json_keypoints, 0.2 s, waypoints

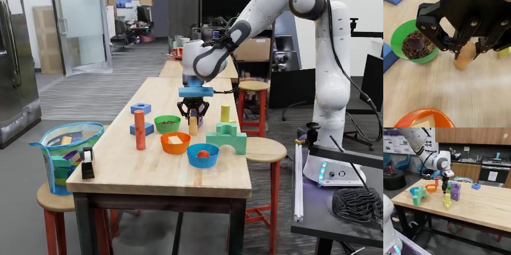R 526 -71 54, 0 -1 -100, -97 -26 0, 32. Camera 202 1276 569, 22 -91 -36, -97 -24 0
{"arm": {"points": [526.5, -69.9, 174.2, 551.5, -64.2, 54.1, 501.1, -77.7, 54.3]}}

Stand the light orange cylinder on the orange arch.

{"arm": {"points": [525.5, -69.4, 178.4, 534.9, -67.5, 58.4, 515.2, -72.8, 58.5]}}
